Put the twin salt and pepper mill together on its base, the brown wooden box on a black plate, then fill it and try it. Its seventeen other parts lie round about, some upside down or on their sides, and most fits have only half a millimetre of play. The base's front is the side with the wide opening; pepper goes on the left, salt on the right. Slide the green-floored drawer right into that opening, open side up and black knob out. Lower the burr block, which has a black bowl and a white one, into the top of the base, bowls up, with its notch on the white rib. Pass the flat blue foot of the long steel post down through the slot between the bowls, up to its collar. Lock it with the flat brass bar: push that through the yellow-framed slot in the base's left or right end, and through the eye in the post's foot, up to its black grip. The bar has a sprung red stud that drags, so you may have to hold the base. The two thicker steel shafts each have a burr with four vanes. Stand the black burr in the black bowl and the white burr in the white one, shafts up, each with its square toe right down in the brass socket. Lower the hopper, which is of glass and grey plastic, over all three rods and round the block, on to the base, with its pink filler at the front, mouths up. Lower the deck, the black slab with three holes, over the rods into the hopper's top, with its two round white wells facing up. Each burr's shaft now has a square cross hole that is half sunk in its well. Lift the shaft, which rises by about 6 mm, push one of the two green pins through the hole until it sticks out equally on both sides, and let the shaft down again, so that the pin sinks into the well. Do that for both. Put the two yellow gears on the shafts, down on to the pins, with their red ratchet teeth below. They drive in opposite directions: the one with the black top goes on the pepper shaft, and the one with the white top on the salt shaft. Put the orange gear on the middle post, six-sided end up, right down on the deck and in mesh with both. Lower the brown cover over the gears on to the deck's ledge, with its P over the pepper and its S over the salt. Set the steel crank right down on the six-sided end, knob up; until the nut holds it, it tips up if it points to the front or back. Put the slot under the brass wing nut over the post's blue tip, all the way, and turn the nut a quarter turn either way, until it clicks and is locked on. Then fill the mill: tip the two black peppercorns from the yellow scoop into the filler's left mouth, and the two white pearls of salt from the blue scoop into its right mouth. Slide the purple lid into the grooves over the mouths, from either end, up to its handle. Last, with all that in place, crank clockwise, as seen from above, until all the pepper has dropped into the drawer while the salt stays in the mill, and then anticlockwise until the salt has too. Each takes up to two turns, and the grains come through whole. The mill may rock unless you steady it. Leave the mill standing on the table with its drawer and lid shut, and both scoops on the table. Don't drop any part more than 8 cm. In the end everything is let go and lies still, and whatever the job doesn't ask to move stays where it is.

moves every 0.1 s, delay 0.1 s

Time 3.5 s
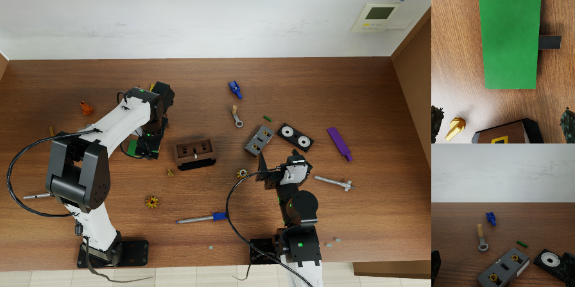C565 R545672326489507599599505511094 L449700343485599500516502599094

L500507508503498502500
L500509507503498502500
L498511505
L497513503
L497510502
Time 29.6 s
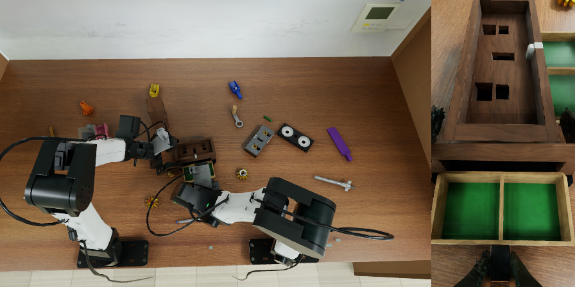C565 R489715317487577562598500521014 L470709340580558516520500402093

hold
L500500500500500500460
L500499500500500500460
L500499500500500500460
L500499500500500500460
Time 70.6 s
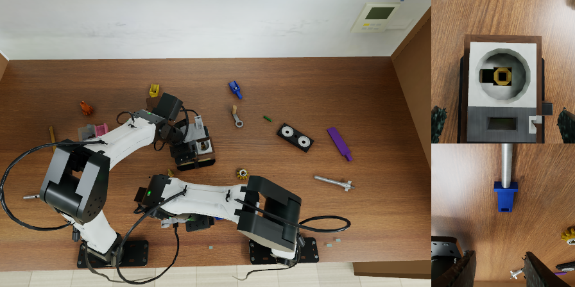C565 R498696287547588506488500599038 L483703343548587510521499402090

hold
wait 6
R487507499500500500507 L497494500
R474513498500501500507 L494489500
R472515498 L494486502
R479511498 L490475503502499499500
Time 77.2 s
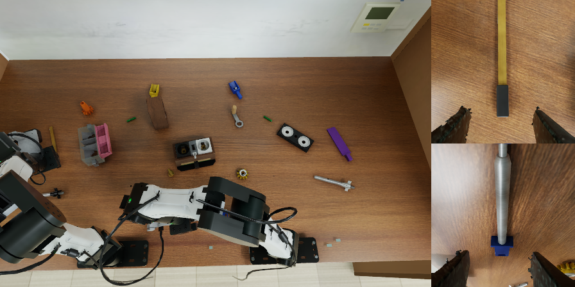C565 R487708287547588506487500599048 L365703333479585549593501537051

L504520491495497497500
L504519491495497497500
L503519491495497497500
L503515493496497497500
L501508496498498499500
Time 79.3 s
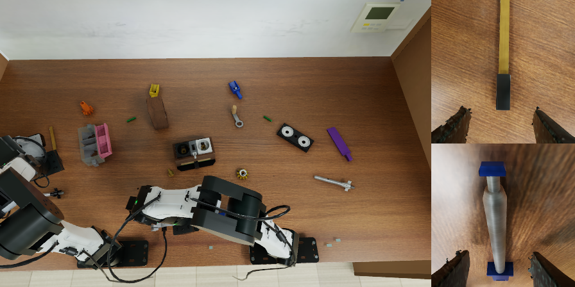C565 R488717287546589506489499599048 L366708330480587545592501539051

R505503500
R504501500
R504501500
R504501500
R504501500
R503501500
hold
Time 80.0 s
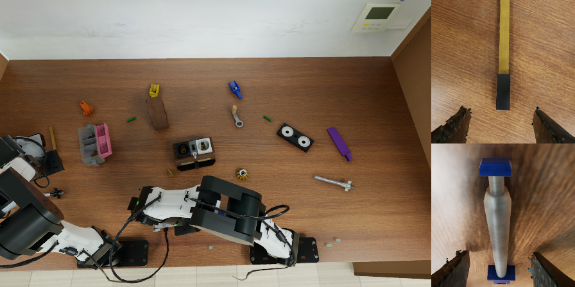C565 R489718287547588505489500599048 L366708330480587545592501539051

hold
hold
R501500501500500500460
R500500501501500500460
R500499501501500500472
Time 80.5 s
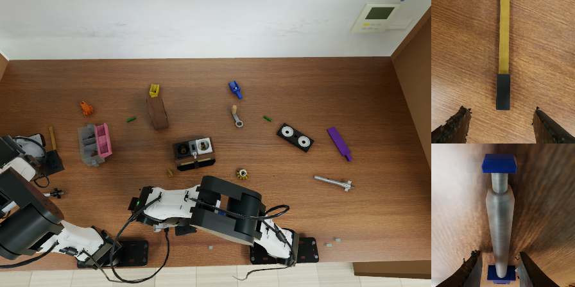C565 R489718287547588505488500599019 L366708330480587545592501539051

R500499500501500501491
R500499500501500501491
R500499500500500500491
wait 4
R500481501500500501492
R500462503500500502492
R496447511499500511492
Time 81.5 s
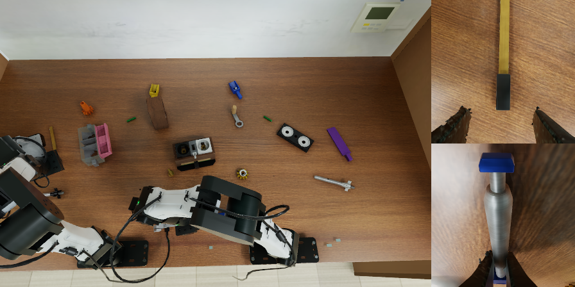C565 R491717287549587505488501599009 L366708330480587545592501539051

R486439521499499521492
R484441528498499527492
R486448527497497527492
R487457525495496526492
R486462524495495527492
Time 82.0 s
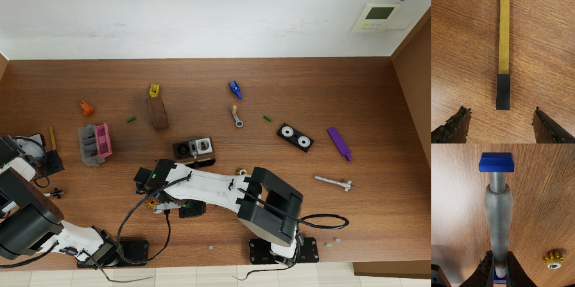C565 R490697297529596504490498599009 L366708330480587545592501539051

R486465524494494528492
R486465523495493528492
R487467521495493528492
R486468520495493528492
R486469520495493529492
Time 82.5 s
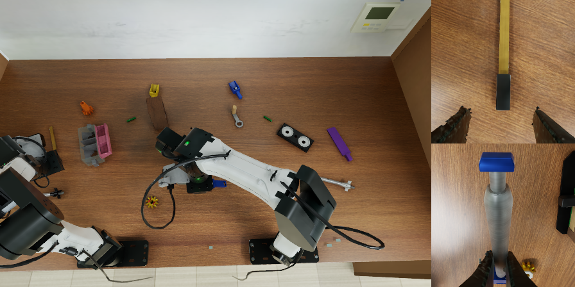C565 R489688309499600501489499599009 L366708330480587545592501539051

R485469520495492529492
R485467520495492530492
R484465520496492531492
R481462522498492533492
R481461522499492533492
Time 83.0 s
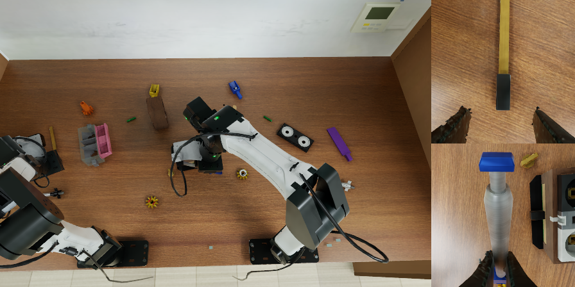C565 R489683320470595494488503599009 L366708330480587545592501539051

R481462522498492533492
R481464522498492533492
R481469523498492533492
R482472523497492532492
R482475523497493532492
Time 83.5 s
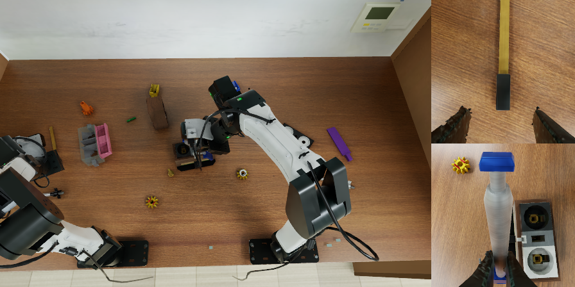C565 R487676330442581490485501599009 L366708330480587545592501539051

R483477524498493532492
R485481521499494530492
R486483519499494529492
R487486515499495525492
R489489510498495521492
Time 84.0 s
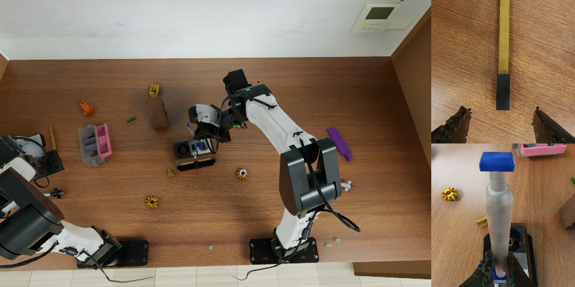C565 R485676340422560486482499598009 L366708330480587545592501539051

R491489506499496517492
R492491503499497513492
R494493500499497510492
R495497498498498508492
R496501498498498507492
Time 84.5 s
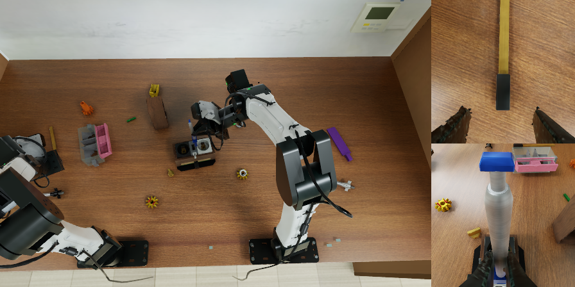C565 R483677343416551485480497598009 L366708330480587545592501539051

R496502498497498507492
R496501498497498507492
R496498498497498507492
R497495498498499506492
R497493499498499506492
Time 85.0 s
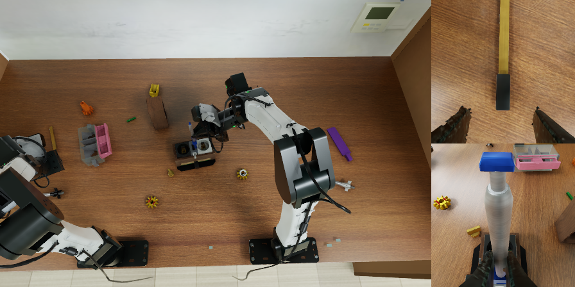C565 R483680343415551484480497598009 L366708330480587545592501539051

R497493499498499506492
R497492498498499506492
R497492498498499506492
R497493499498499505492
R498495499498499504492
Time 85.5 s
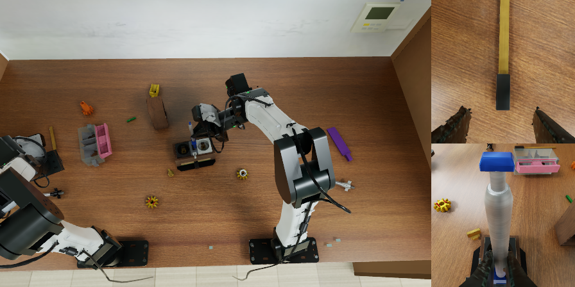C565 R483679343414548483479497598009 L366708330480587545592501539051

R498497500
R499498501
hold
hold
R500498501
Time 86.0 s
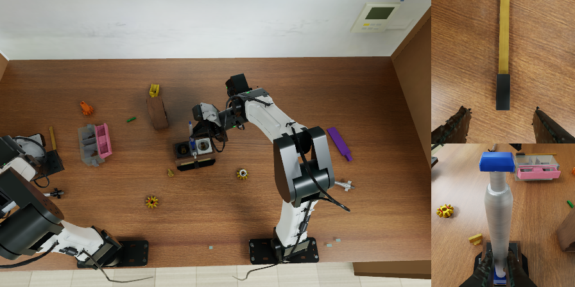C565 R482678343413545482479498598009 L366708330480587545592501539051

R500498501
R500498502
R500498502
R500498502
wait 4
R500501501
R501502501
R501504501499501499492
R501506500
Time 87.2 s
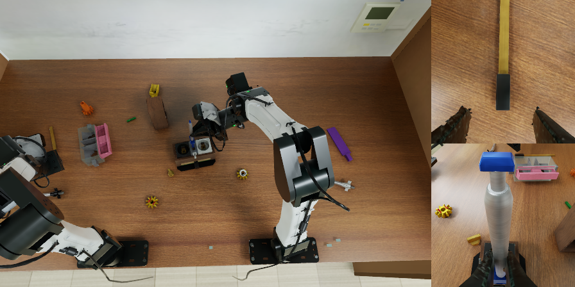C565 R482678343412545482479497598009 L366708330480587545592501539051

R501508499497500499492
R501511499497500498492
R500512500497500498492
R500509500498500499492
R500506500
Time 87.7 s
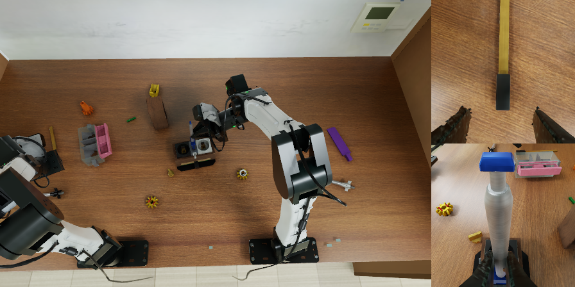C565 R482680343413545481479500598009 L366708330480587545592501539051

R500504500
R500503500
R500502500
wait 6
R499506497500500499505
R498511494
R498514493
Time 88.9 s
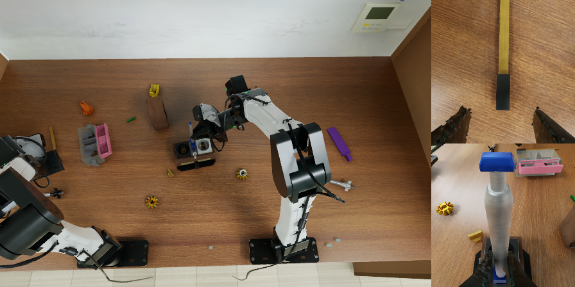C565 R482682343413545481479501598009 L366708330480587545592501539051

R499516493
R500515495
R500516495
R499514495
R499514495
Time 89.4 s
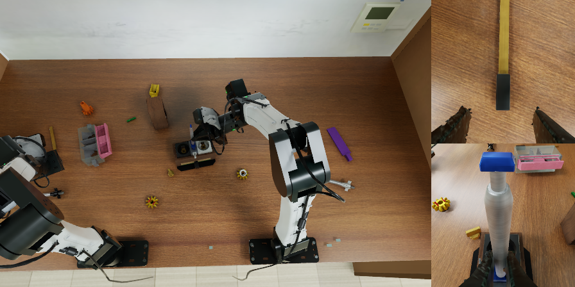C565 R482685343413545481479500598009 L366708330480587545592501539051

R499514495
R500514495
R500514495
R500514495
R499514494
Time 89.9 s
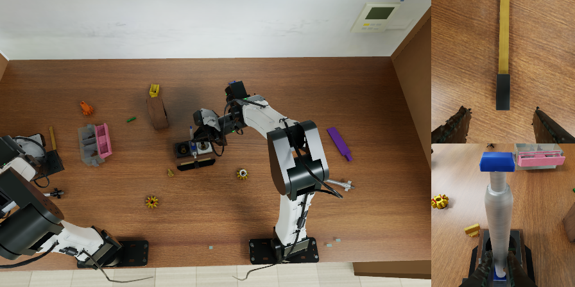C565 R482688343413545481479500598009 L366708330480587545592501539051

R499514494
R500514494498499498500
R501511494
R500508494
R500507494
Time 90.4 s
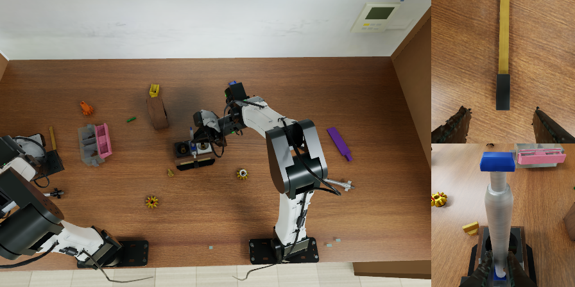C565 R482689344413545481479500598009 L366708330480587545592501539051

R500507494
R501507495
R501506495
R501506495
R501505496
R500504497
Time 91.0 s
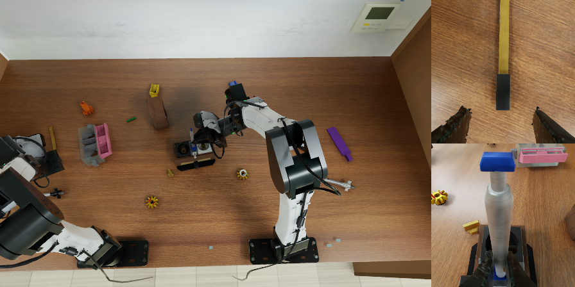C565 R482690343413545481479500598009 L366708330480587545592501539051

R500502498
R500502498
R499502499
R499502499
R500502499
R500502498
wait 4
R500501499500500500490
R500499500
R500500500500500500540
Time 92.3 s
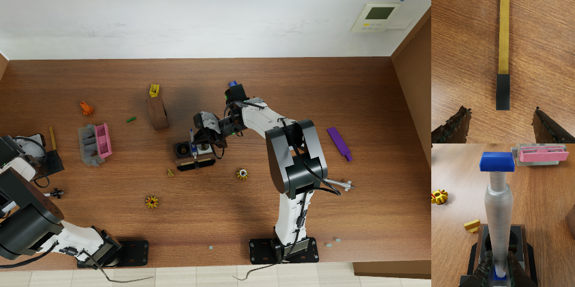C565 R482691343413546481479500598010 L366708330480587545592501539051

R500500500500500500540
R500497502501500501531
R500489506503500503506
R499487507504500504500
R499487507504500504500
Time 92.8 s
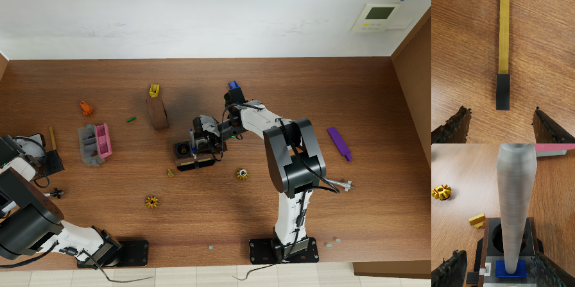C565 R483694341415548480479504598052 L366708330480587545592501539051

R499487506504499504500
R498487506504499504500
R497487506504499503500
R498491504503499503500
R499494502503499502500
R500496501
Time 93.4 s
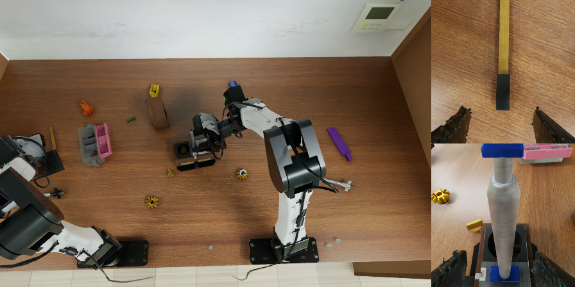C565 R482692342413546480478502598052 L366708330480587545592501539051

R501497501
R501497501
R501498501
R501498501
R501498501
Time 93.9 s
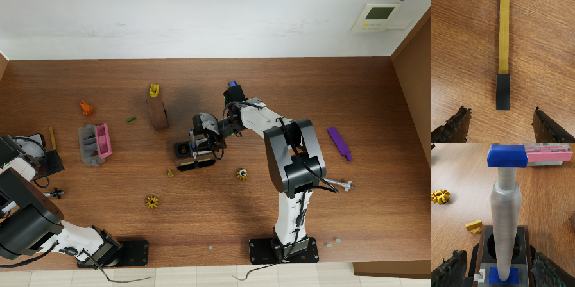C565 R482691342413545480477500597052 L366708330480587545592501539051

hold
hold
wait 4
R507496502
R514491505500501500500
R527481508
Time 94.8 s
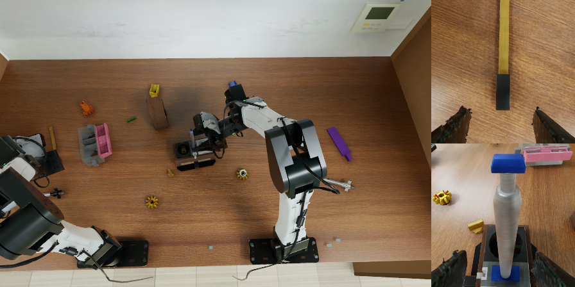C565 R483690342413546479478502598052 L366708330480587545592501539051

R537473509504500501500
R541477507507499500509
R540485504510498500509
R535495500509496499500
R533511501509496496518
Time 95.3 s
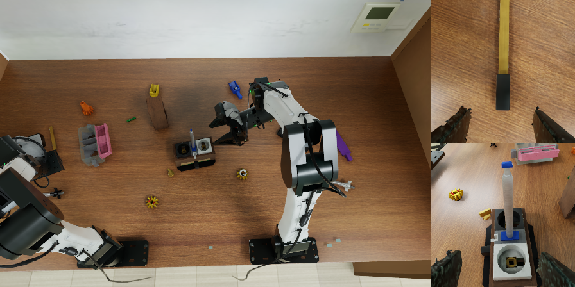C565 R499680344413546481482507598061 L366708330480587545592501539051

R533525504509496493518
R530533502505496491508
R517544502502496491512
R504552503500496491512
R498551501497497492506
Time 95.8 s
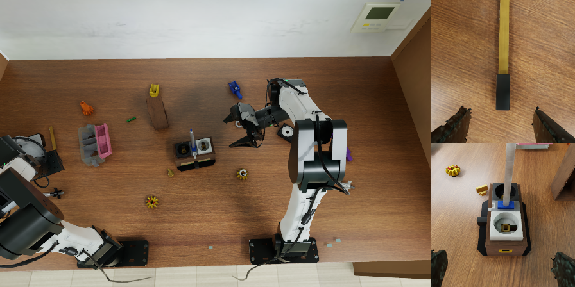C565 R510684347416552486481495598086 L366708330480587545592501539051

R494548495492498493500
R490544493491499494500
R488541492491499495500
R491535490490500496500
R492532488489500496505
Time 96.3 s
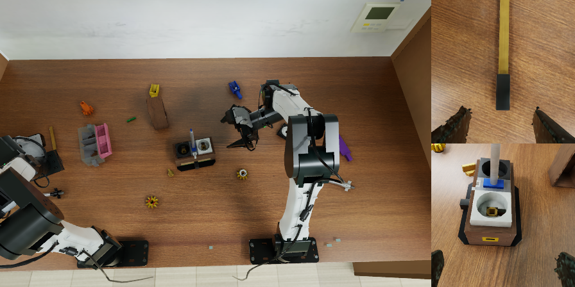C565 R508694351418556488479491597089 L366708330480587545592501539051

R492530487490500496505
R491530487490499496500
R491530487490500496500
R491530487491500496500
R492530486490500496500
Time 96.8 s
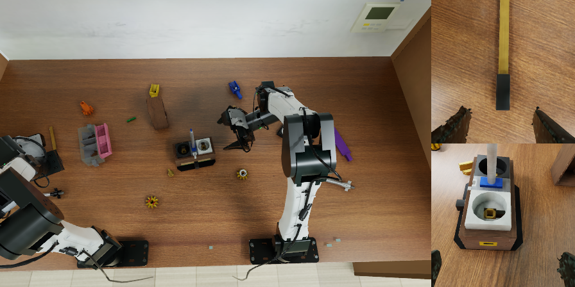C565 R505696351418556487479492597093 L366708330480587545592501539051

R494528486490500497500
R496526487491500497500
R497525487491500497500
R497524487491499497500
R497524488492499497500
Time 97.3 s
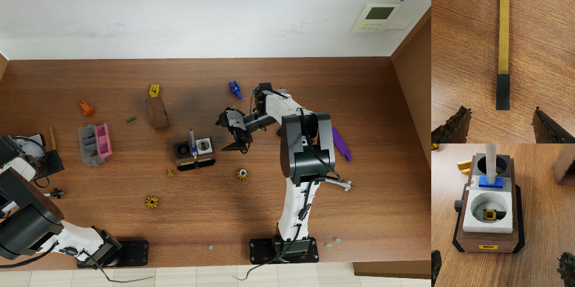C565 R504698351418556487480493598093 L366708330480587545592501539051

R497524488492499497500
R498519490493499497500
R500511494496500498500
R501504498
R500502499
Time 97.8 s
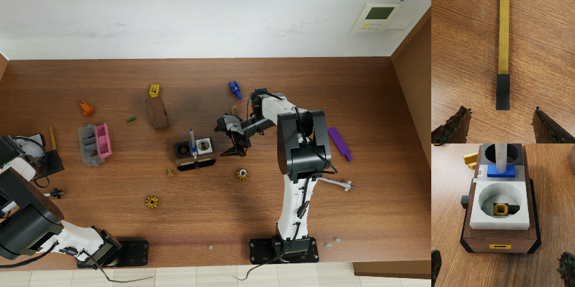C565 R503703348420557483479500598093 L366708330480587545592501539051

hold
hold
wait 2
R494504499 L499509504
R489508498 L497517507
R489507497 L499519505
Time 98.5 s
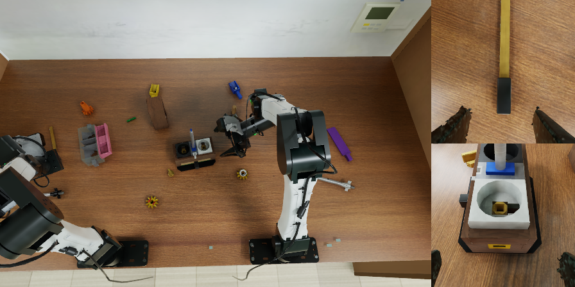C565 R502704348420558483479499598093 L365708332479586546592501539051

R491506496 L501521502
R493505498 L501518502
R493505498 L501518501
R493504498 L502518499
R495502498 L501513498
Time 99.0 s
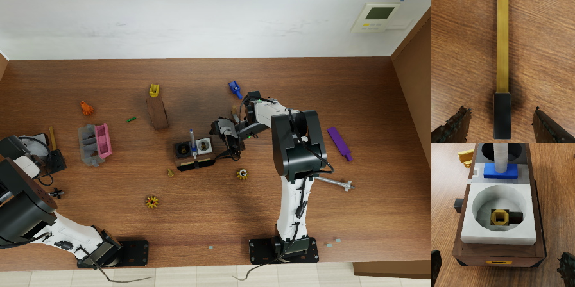C565 R499707347420558483478499598093 L364714334480586547593501538051

R495503498 L502510497
R495503499 L502507497
R493504498 L501506497
R493504498 L501506497
R495503498 L501506497
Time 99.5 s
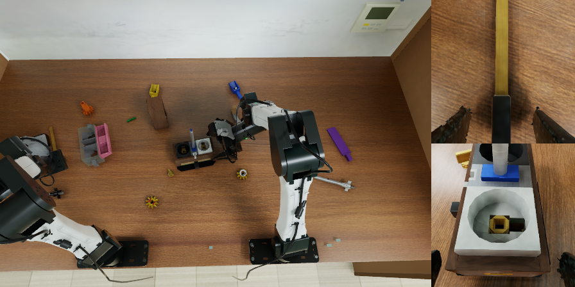C565 R496709346420558483479499598093 L364715335480586547592501538051

R498501499 L501505497
L500503498
hold
hold
hold
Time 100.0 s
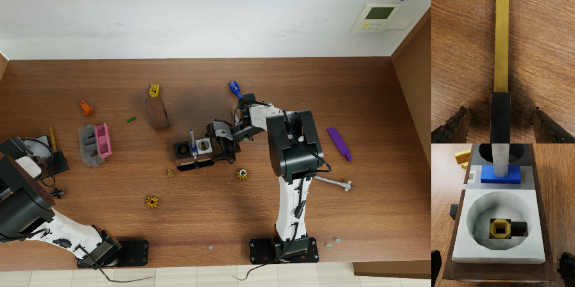C565 R495709346420558483479500598093 L365717334480587545592500539051

hold
R500500500500500500460 L500500500500500500460
R500500500500500500460 L500500500500500500460
R500500500500500500460 L500500500500500500469
R500500500500500500460 L500500500500500500486
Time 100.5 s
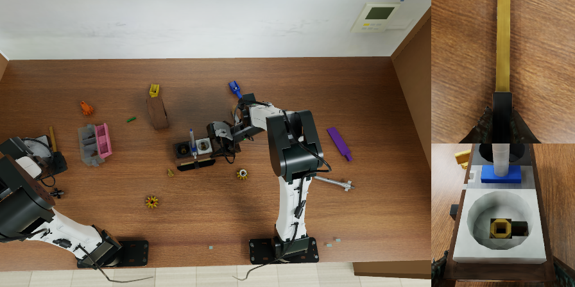C565 R495709346420558483479500598064 L365717334480587545592501539014

R500500500500500500460 L500500500500500500487
R500500500500500500460 L500500500500500500487
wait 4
L501480499
L501460499501501500490
L504438501502506501490
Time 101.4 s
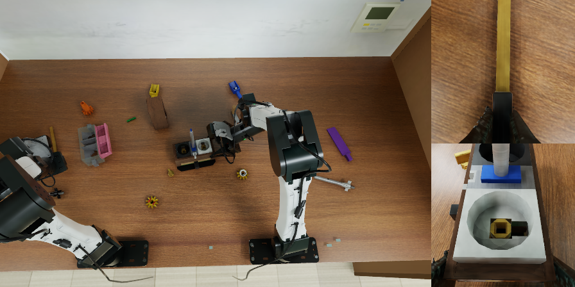C565 R495709346420558483479500598064 L366716333482588543592500539014

L502424507505510504490
L503419514508516506490
L508422515510521506490
L516438512509525505490
L520450511509528505490
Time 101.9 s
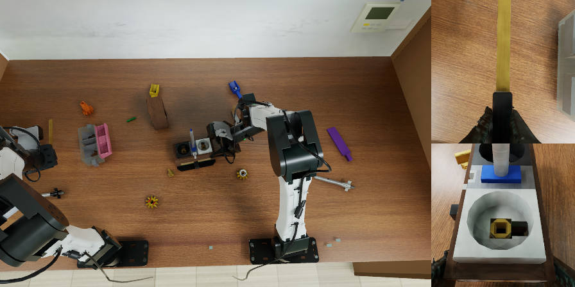C565 R495709346420558483479500598064 L371696330490590542596497528014

L523462510509529505490
L524469510509530504490
L525473509509530504490
L525474509509531504490
L526475509510531504490
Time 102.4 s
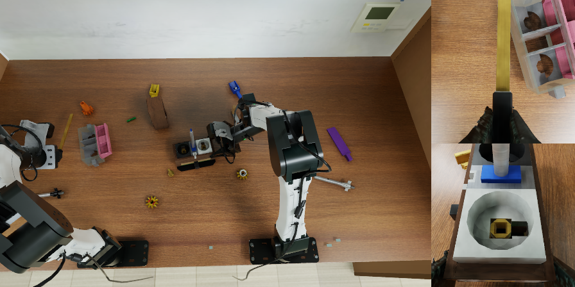C565 R495709346420558483479500598064 L381691330506590543600495497014

L525475509511531504490
L525477508511530503490
L526477508510530503490
L526478508510530503490
L526480508510530502490
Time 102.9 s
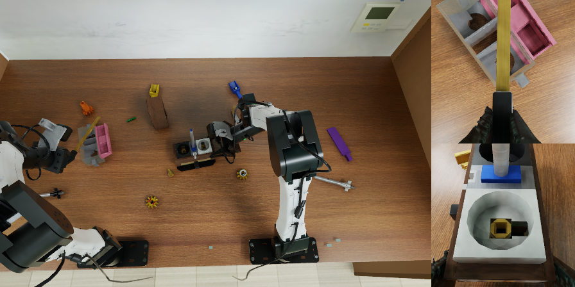C565 R495709346420558483479500598064 L392690329521589539593494463014

L525482508510529501490
L526484508510529501490
L526486507509529500490
L527487506509529499490
L526489506509529499490
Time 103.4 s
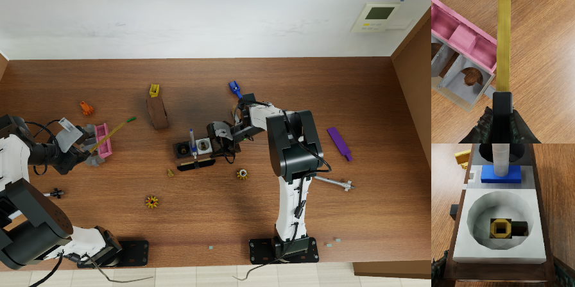C565 R495709346420558483479500598064 L402689329534588532575495434014

L526490506509529499490
L526495507509528499490
L526501507509528499490
L525512506508526498490
L524522504507524497490
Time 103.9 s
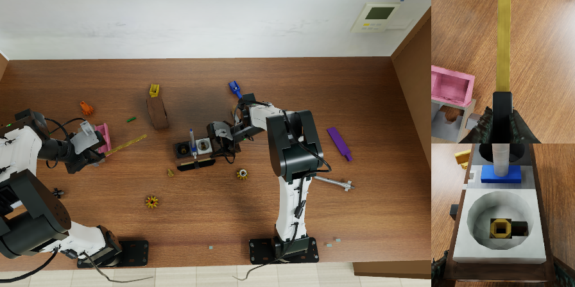C565 R495709346420558483479500598064 L412692329543588520548497412014

L520521500505519497490
L517524498504515496490
L514524500504512496490
L513525500503510496490
L513521499502509496490
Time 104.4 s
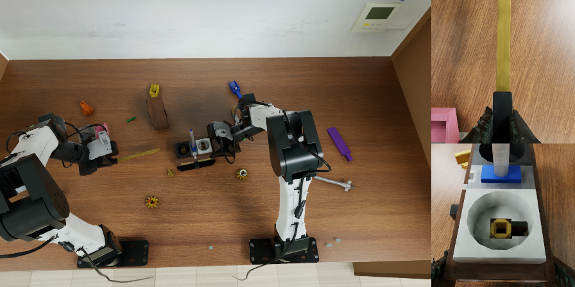C565 R495709346420558483479500598064 L417704329546588513529499404014

L510511500503506496490
L511507500503505496490
L512505502503504496490
L514505502502503496490
L513503501502503496490
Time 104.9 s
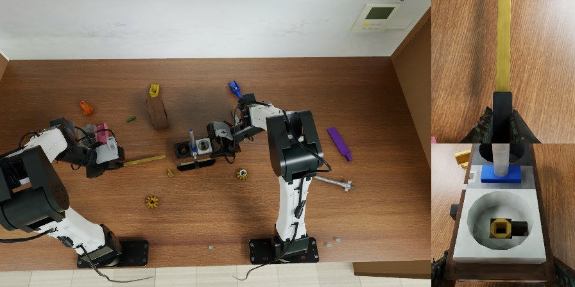C565 R495709346420558483479500598064 L420711329547587511522500403014

L513500501501501496490
L514497502501501496490
L514496503501500495490
L514496503501499495490
L511495503501498495490
